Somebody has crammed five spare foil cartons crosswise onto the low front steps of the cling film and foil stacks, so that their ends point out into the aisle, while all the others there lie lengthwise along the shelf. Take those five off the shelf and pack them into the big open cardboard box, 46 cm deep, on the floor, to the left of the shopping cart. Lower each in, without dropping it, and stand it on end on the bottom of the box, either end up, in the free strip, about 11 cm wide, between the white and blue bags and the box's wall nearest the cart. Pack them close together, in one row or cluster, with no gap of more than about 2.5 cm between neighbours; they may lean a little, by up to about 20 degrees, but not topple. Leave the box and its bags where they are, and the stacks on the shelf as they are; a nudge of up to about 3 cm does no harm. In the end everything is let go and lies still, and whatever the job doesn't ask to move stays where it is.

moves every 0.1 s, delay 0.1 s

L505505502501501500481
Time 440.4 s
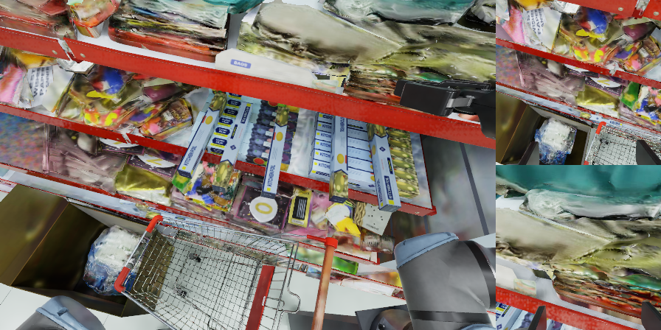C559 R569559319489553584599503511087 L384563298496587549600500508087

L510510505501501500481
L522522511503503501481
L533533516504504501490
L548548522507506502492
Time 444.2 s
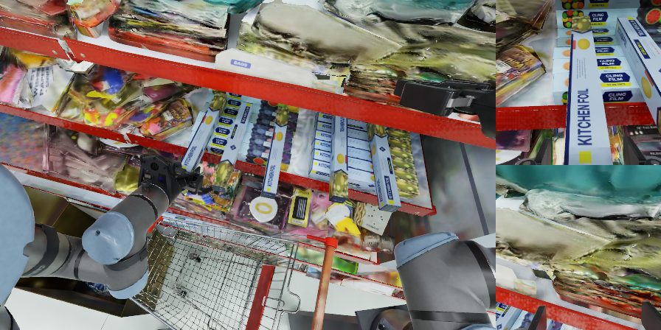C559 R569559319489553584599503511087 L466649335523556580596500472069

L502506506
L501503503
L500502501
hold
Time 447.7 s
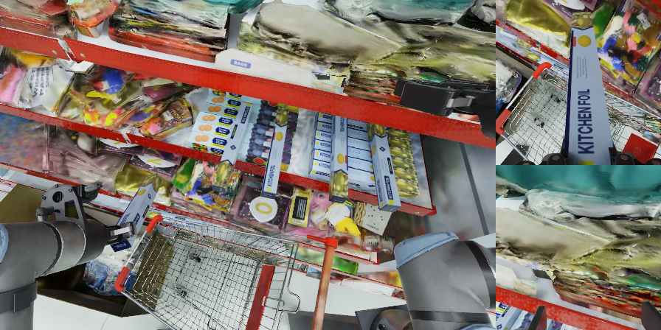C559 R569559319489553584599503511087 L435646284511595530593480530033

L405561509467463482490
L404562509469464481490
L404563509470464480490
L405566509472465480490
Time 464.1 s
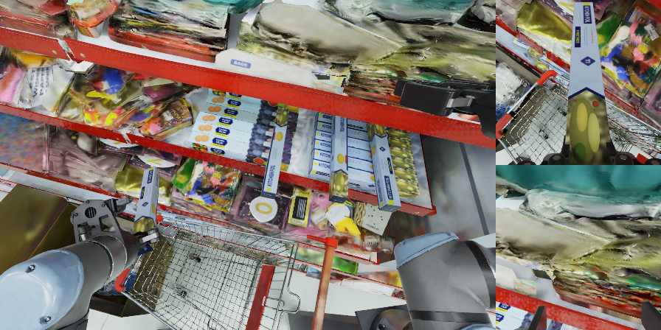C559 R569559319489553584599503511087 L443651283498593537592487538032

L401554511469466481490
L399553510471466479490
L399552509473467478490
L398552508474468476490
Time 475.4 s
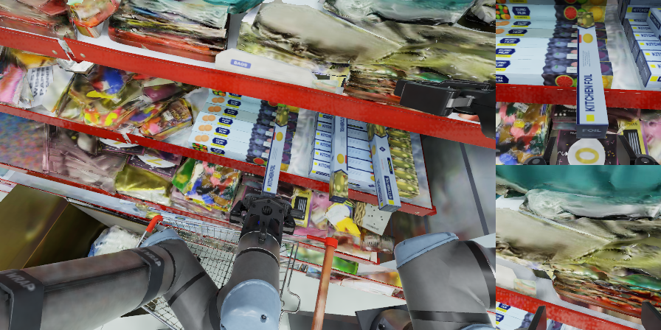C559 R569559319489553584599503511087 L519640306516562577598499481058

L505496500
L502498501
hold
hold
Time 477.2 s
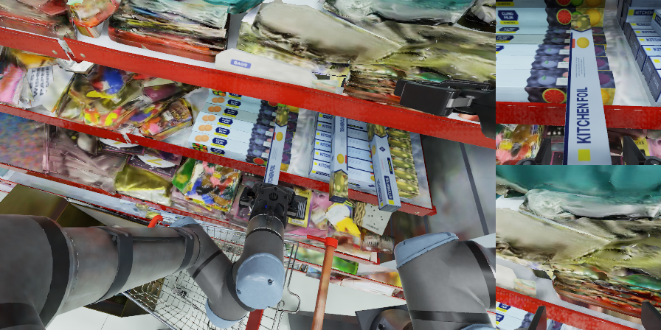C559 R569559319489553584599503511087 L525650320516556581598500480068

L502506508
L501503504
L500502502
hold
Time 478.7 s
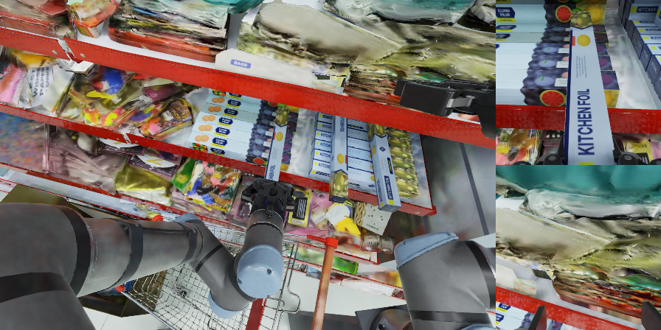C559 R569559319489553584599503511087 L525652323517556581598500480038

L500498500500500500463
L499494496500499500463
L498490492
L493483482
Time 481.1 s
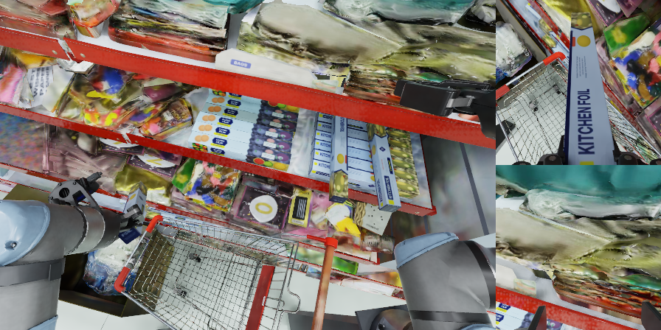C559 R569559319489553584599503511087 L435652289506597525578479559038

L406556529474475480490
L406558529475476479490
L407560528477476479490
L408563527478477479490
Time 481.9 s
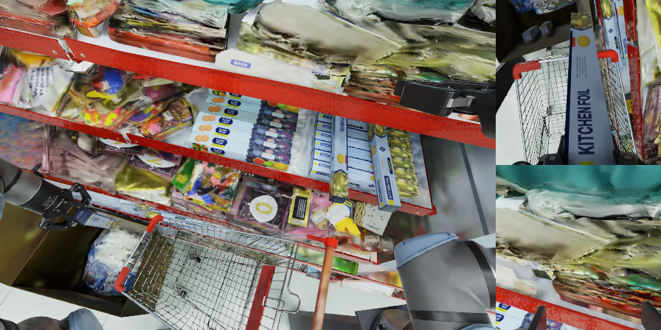C559 R569559319489553584599503511087 L391680303536593493542490590038

L425585517486478482490
L440593512489481485490
L455599508491484488490
L472595503494489492490
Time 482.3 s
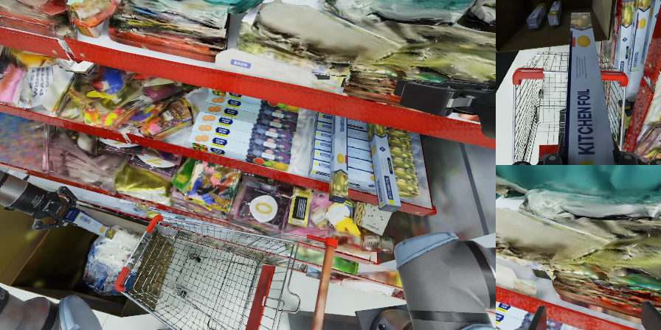C559 R569559319489553584599503511087 L373699308550586490524497597038

L486590500496493494490
L495573498498496497490
L500558498499497498490
L501538498
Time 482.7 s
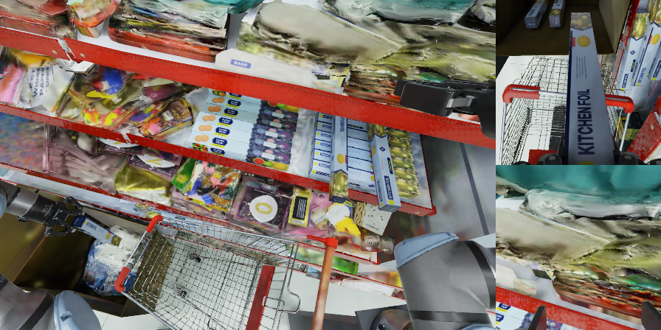C559 R569559319489553584599503511087 L368720308556582490517500599038

L501524499
L501513499
L500507500
L500504500
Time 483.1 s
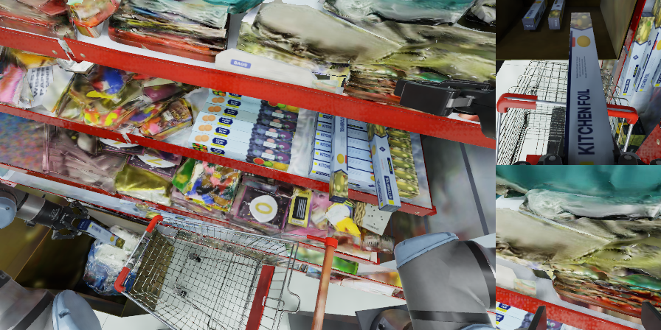C559 R569559319489553584599503511087 L368727308556582491516500599038

L500503500
L500502500
hold
hold
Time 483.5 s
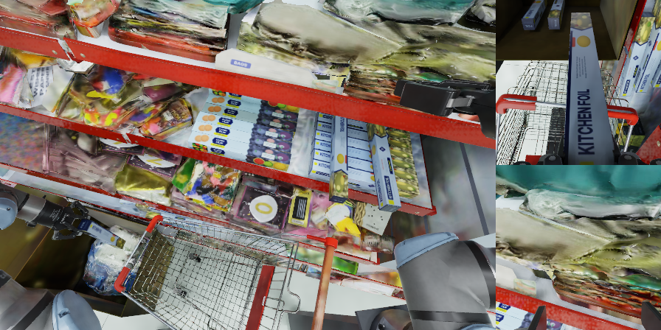C559 R569559319489553584599503511087 L368728308557582491516500599038

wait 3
L502506500
L504513499
L508529499
L513542498
L518561498500501499490
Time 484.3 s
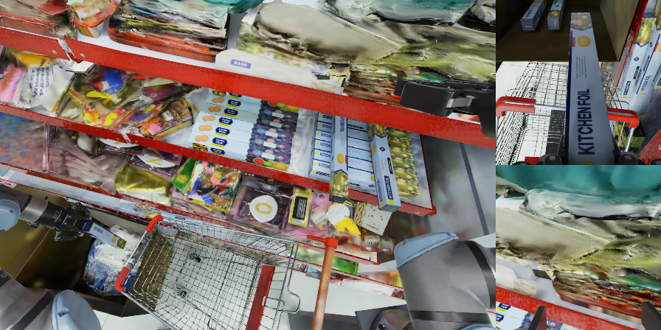C559 R569559319489553584599503511087 L369731308557582491515500599038

L521574497
L523585497
L525592496
L525596496500500499490
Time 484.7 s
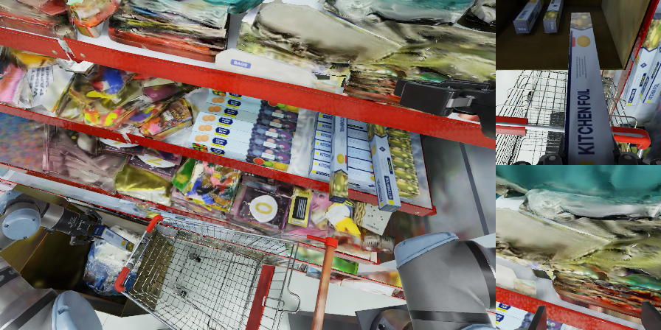C559 R569559319489553584599503511087 L373748307557582491516500599038

L524598496
L523599496
L522600496
L520601496
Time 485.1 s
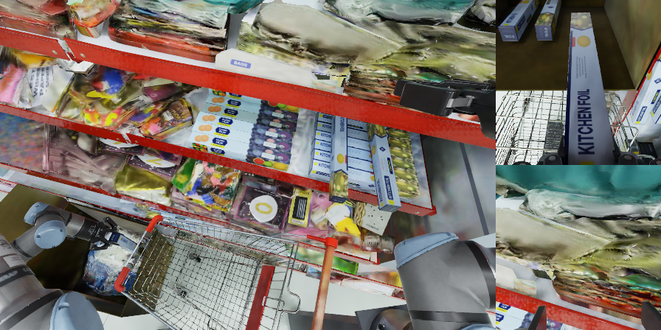C559 R569559319489553584599503511087 L379771306558581491516500599038

L519601496
L518601497
L516601497
L515601497
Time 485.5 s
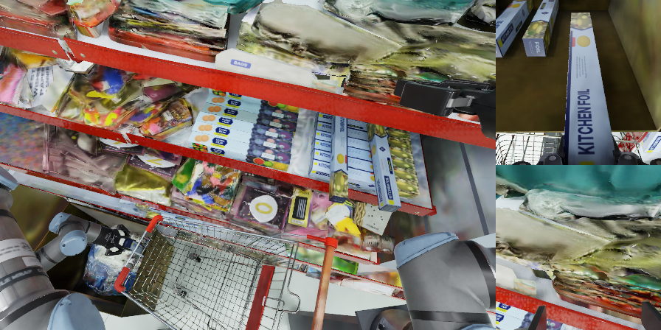C559 R569559319489553584599503511087 L383795306558581491516500599038

L514601497
L512601497
L512600497
L510592497
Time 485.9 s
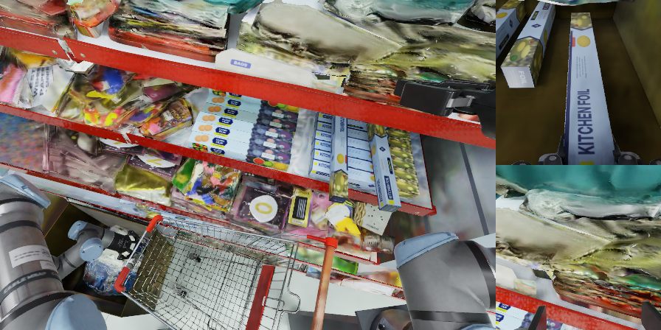C559 R569559319489553584599503511087 L386820305558581491516500599038

L508584497
L506567498
L505553498
L504540499
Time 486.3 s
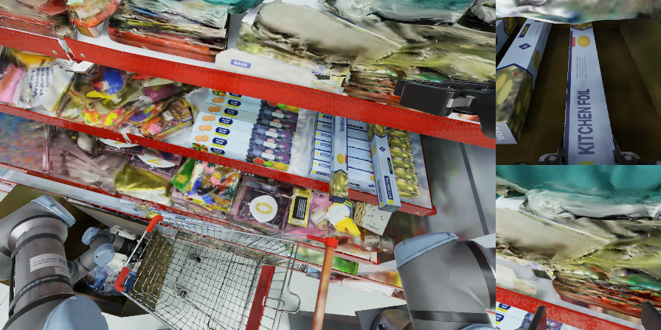C559 R569559319489553584599503511087 L387838305558581491516500599038

L503530499
L502520499
L502512499
L501506499
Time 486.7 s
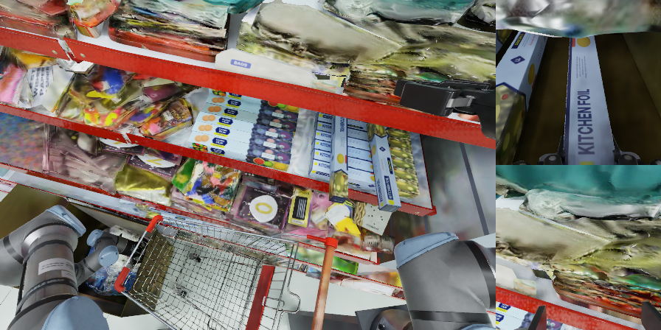C559 R569559319489553584599503511087 L388848305558581491516500599038

L501503500
hold
hold
hold
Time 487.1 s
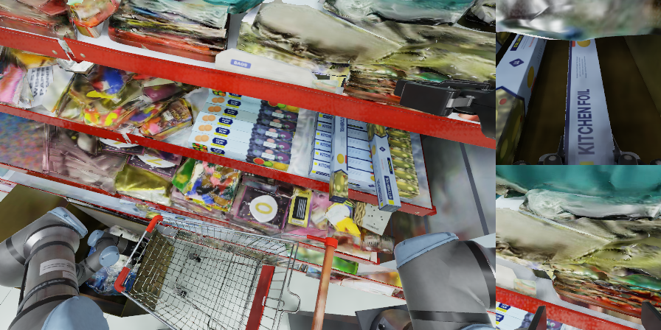C559 R569559319489553584599503511087 L388849305558581491516500599038

hold
hold
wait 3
L500500500500500499521
L500500500500500499521
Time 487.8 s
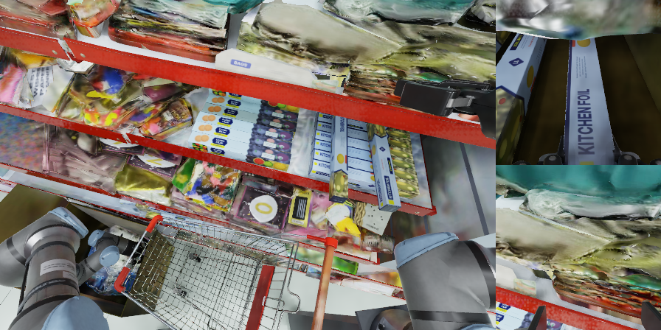C559 R569559319489553584599503511087 L388850305558581491516500599038

L500499500500500500521
L500499500500500500521
L498493500500500500519
L496487501
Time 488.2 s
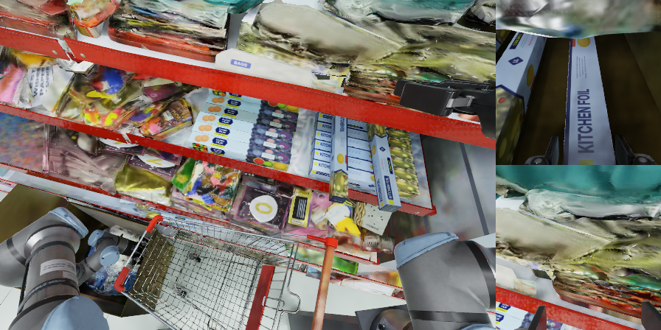C559 R569559319489553584599503511087 L389849305558581491516500599057

L491475504
L488466505
L484450507
L481437508
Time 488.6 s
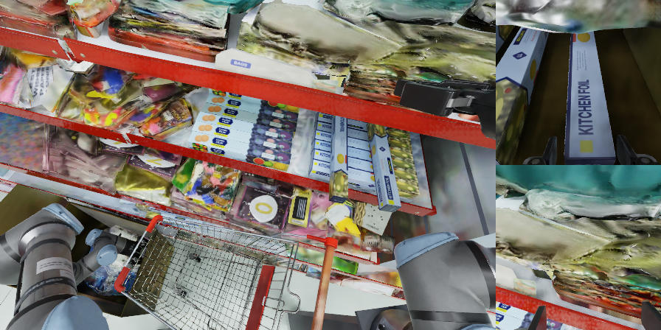C559 R569559319489553584599503511087 L388845305559581491516500599059

L478420510501500501500
L476407511
L478397512503501502500
L480391513504502502500
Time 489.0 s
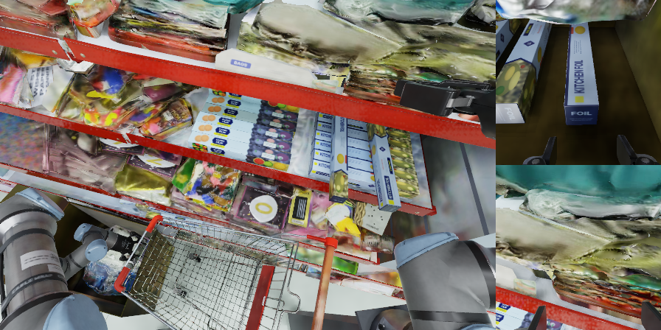C559 R569559319489553584599503511087 L383827307558581491516499599058

L487388515506503503500
L494386516507504504500
L506386518509505505500
L516387520511506506500
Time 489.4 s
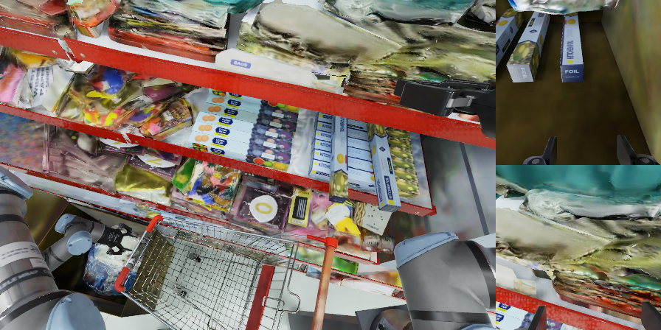C559 R569559319489553584599503511087 L379801310556582493518496598058

L529390521512506506500
L538393521513507507500
L549397519514507506500
L557401517514507506500
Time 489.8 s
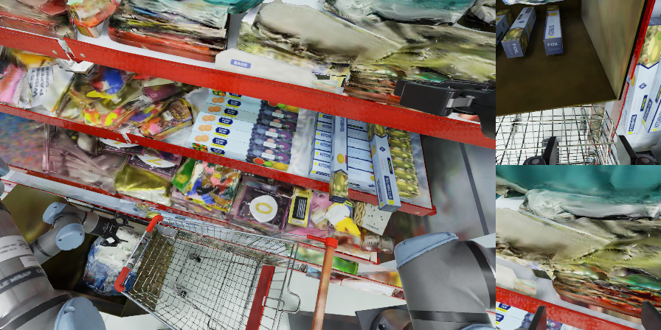C559 R569559319489553584599503511087 L384777315553585498522489597058

L566406514515506505500
L573410511515506504500
L580415508515505503500
L584420505515505502500
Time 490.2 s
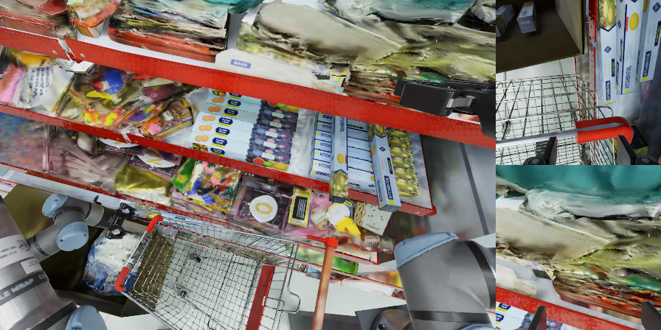C559 R569559319489553584599503511087 L400752319549587506529477593058

L589425503515505500500
L592428501515505500500
L595431499516505499500
L597434497517505498500
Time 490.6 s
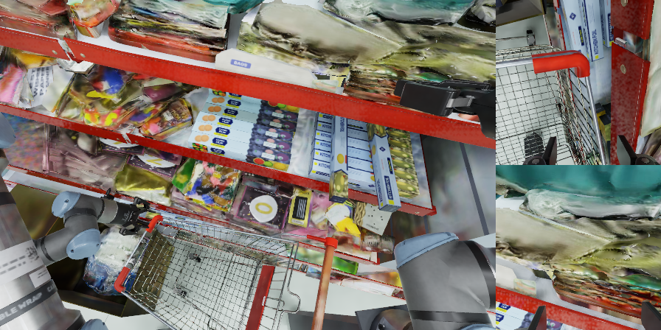C559 R569559319489553584599503511087 L421733320548586515533466588058

L599435495517505497500
L599436494517506496500
L599436493518506496500
L599435493518507495500
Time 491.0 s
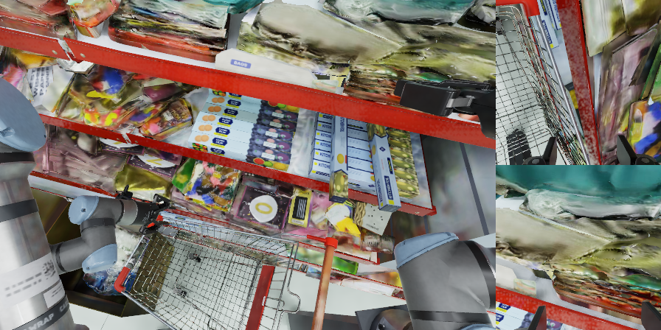C559 R569559319489553584599503511087 L444718320551583525536454581058

L599435493518507495500
L599435492519507494500
L599434491519507493500
L599434490519507493500
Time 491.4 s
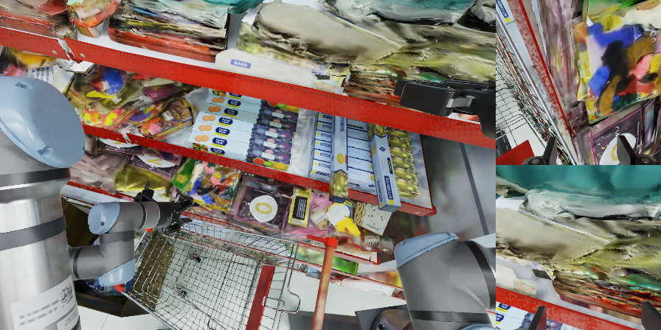C559 R569559319489553584599503511087 L468703318555576534538441571058

L599434489520507492500
L599433489520506491500
L599433489521506490500
L599433488521506489500
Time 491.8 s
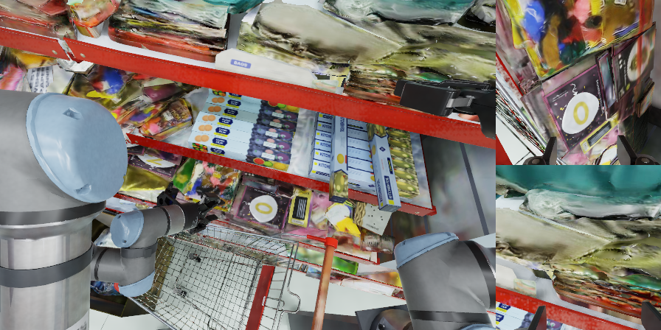C559 R569559319489553584599503511087 L491688316562567542538428558058

L599432487522506488500
L599432486522505488500
L598432486523505487500
L598431485523504486500
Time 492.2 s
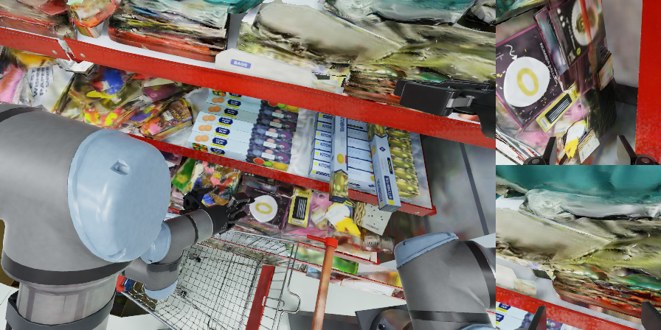C559 R569559319489553584599503511087 L515672314569553550533416543058

L597432484522504485500
L595432483522504484500
L586438484520503485500
L577445485518503486500
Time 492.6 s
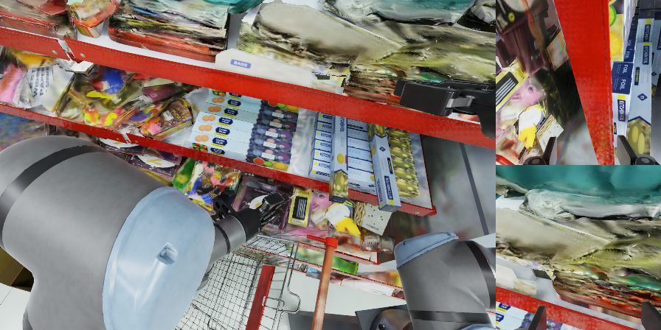C559 R569559319489553584599503511087 L538656311576534555524406525058

L561457487514502489500
L548466490511501491500
L531478493507501494500
L519486495504500496500
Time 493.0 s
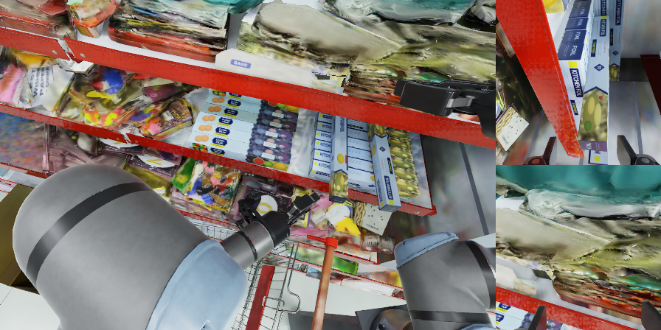C559 R569559319489553584599503511087 L554645308580519557515402512058

L510492497502500498500
L505496498
L503498499
hold
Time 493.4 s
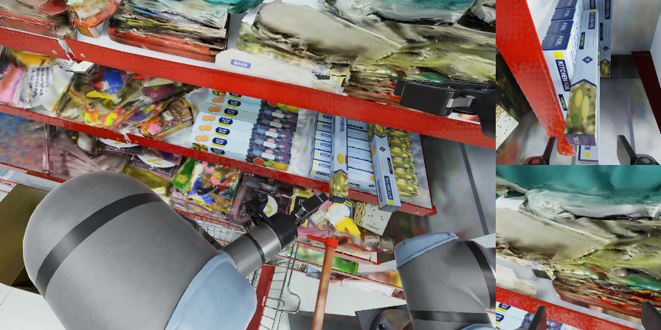C559 R569559319489553584599503511087 L557643307580516558513401509058

hold
hold
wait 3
L503502502501498498510
L507504505502496496510
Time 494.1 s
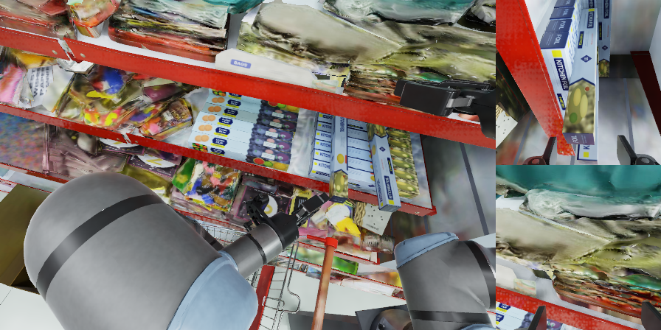C559 R569559319489553584599503511087 L558642307580516558513401509058

L519508513505491493510
L530511521507488490510
L536511527507488490500
L539510530506489491500
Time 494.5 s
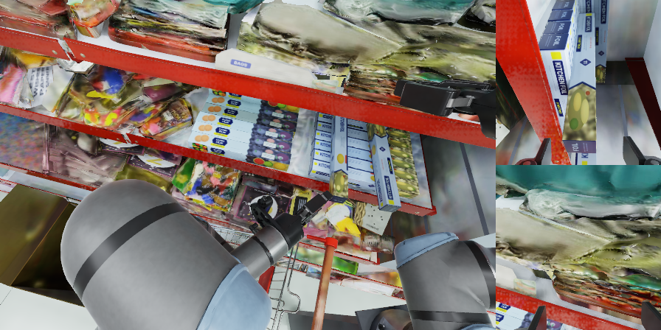C559 R569559319489553584599503511087 L562644310577510563508401506068

L534507527505492493500
L529505523503495496500
L520503516502497498500
L512502510
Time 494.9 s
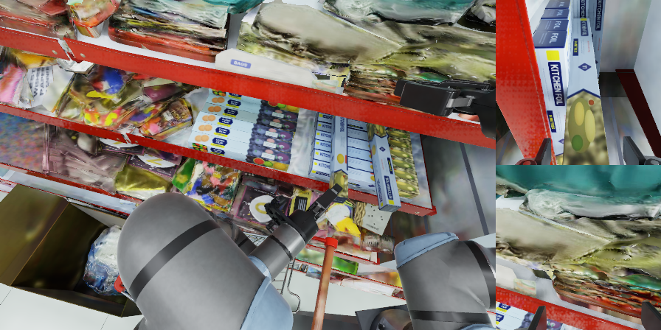C559 R569559319489553584599503511087 L570646317573502569501400502068

L507501506
L503501503
L501501501
hold
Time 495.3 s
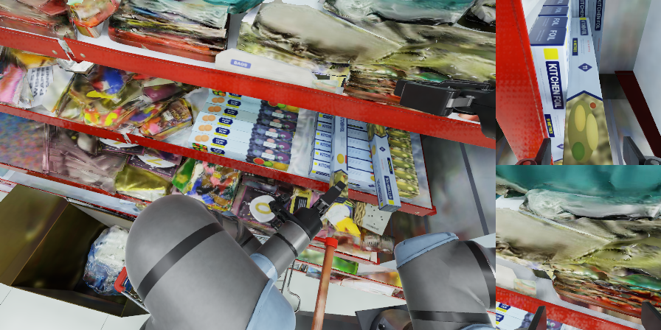C559 R569559319489553584599503511087 L572646319572501570500400502068

hold
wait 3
L500500500500500500460
L500500500500500500460
L500499500500500500460
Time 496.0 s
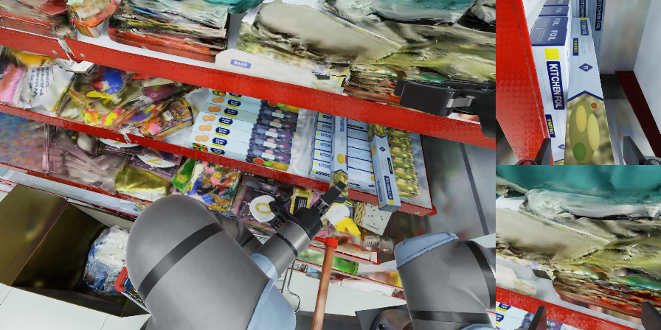C559 R569559319489553584599503511087 L572646319572502570501400502068

hold
L500499500500500500460
L500499500500500500460
L500499500500500500464
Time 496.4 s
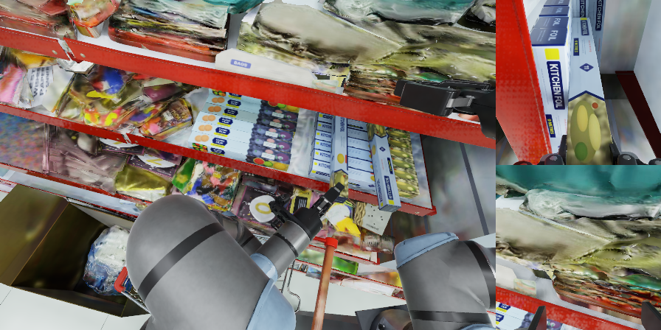C559 R569559319489553584599503511087 L572646319572502570501400502036

L500498500500500500465
L499493496500500500465
L498488492
L491479483499499501490
